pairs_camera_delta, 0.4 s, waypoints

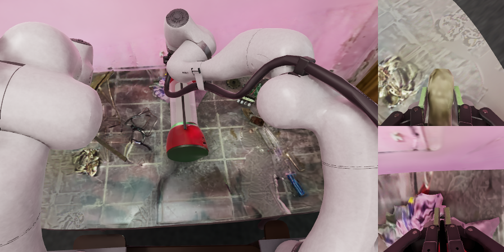R -40 -254 1045, -2 19 98, 100 -5 3, 10. L -447 24 895, -34 82 46, -83 -49 27, 41. Camera 855, 1 -51 -86

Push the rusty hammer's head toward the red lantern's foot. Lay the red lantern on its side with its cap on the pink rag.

R: position x=-11 y=+11 z=+11 rotation rx=-0.2 ry=-1.3 rz=-0.6 grip=-10 | L: position x=+0 y=+0 z=+0 rotation rx=-0.1 ry=+0.0 rz=+0.0 grip=-41
